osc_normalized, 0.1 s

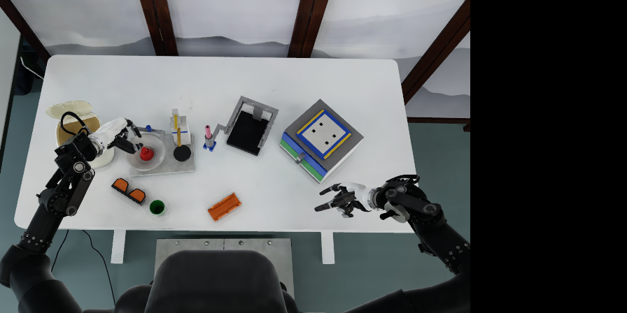R 318 -276 159, 8 95 -30, 60 -29 -75, 90, tips -54 103 180, -55 208 187, -61 125 142, -81 131 131, -100 135 121. L 502 217 144, 10 -77 -64, 97 22 -12, 21, tips 44 111 194, 51 162 206, 49 121 147, 71 121 140, 92 120 134. Camera 59 -41 1165, 36 -1 -93, 0 -100 1

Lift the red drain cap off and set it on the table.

[0.000, 0.000, 0.000, 0.000, 0.000, 0.000, -1.00, 0.000, 0.000, 0.000, 0.000, 0.000, 0.000, 0.000, 0.000, 0.000, 0.000, 0.000, 0.000, 0.000, 0.000, 0.000, 0.000, -0.002, -0.048, -0.014, -0.003, 0.000, 0.25, 0.000, 0.000, 0.000, 0.000, 0.012, 0.002, 0.000, 0.000, 0.000, 0.000, 0.000, 0.000, 0.000, 0.000, 0.000]
